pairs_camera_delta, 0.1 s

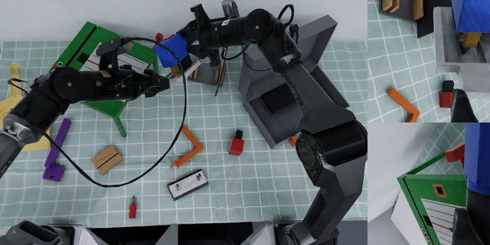R 5 -206 734, -69 -11 72, 36 81 46, 38. L -60 -85 652, 65 -11 75, 76 -4 -65, 42. Camera 847, 3 -37 -93

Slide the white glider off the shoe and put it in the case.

R: position x=+0 y=+0 z=+0 grip=-38 | L: position x=+10 y=-2 z=+18 rotation rx=-1.0 ry=-0.2 rz=+0.0 grip=+1
